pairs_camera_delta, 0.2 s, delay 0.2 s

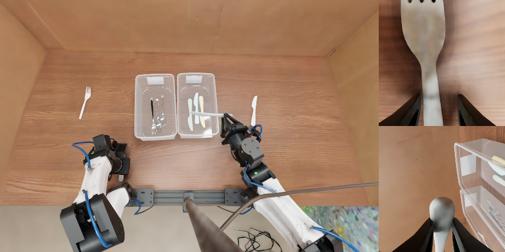R 138 -32 739, -31 -82 47, -24 55 80, 20. L -295 189 857, -1 33 94, 100 1 1, 37. Camera 899, 4 -32 -95

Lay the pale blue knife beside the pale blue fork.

R: position x=-2 y=+4 z=+12 rotation rx=-1.7 ry=+0.6 rz=-0.3 grip=-20 | L: position x=-3 y=-24 z=-66 rotation rx=+3.5 ry=-7.7 rz=-2.1 grip=+1
